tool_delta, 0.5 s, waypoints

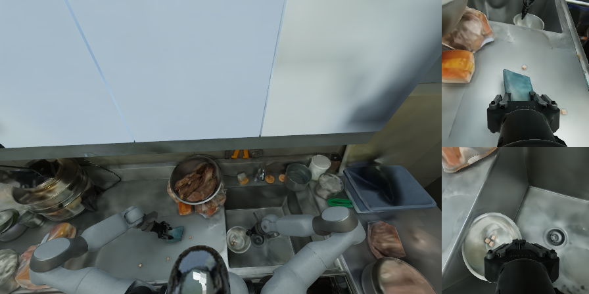R 145 1253 431, -32 93 17, 88 22 43, 2. L -289 1192 402, 59 81 -3, 14 -14 -98, 39. Camera 1569, -1 73 68, 100 1 0

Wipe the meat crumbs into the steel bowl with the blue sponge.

R500500500500500500498 L571525554499500500486
